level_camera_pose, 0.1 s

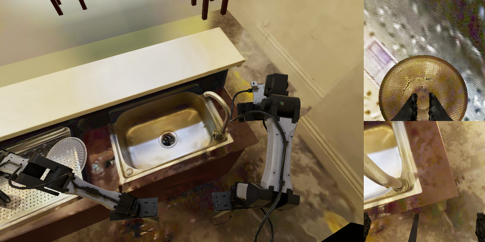R 257 655 407, -2 88 47, 100 -2 8, 94. L -754 925 252, -40 91 10, 29 2 96, 13. Camera 963, -1 87 49, 100 2 0
R564664352498588547600498508094 L312731313460591510529502596013

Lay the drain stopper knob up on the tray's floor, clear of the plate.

R564664352498588548600499508094 L305731313452587513527501596000
